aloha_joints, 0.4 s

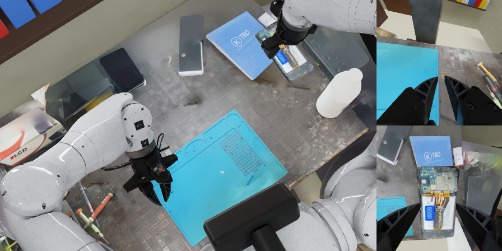R joints 36 -40 -71 -89 135 52 -12, 412 -363 151, 1 1 -100, 9 -100 -1, 74. L joints 9 -69 31 -81 -28 -27 -81, 225 88 63, -68 4 -74, -16 97 20, 25. Camera 49 102 1249, 26 -13 -96, -46 -89 0
[0.152, -1.200, 0.542, -1.411, -0.483, -0.471, -1.408, 0.27, 0.633, -0.706, -1.242, -1.552, 2.353, 0.900, -0.208, 0.82]

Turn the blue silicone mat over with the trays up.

[-0.017, -0.934, 0.563, -1.425, -0.574, -0.687, -1.464, 0.76, 0.677, -0.814, -1.282, -1.892, 2.632, 0.625, -0.470, 0.70]
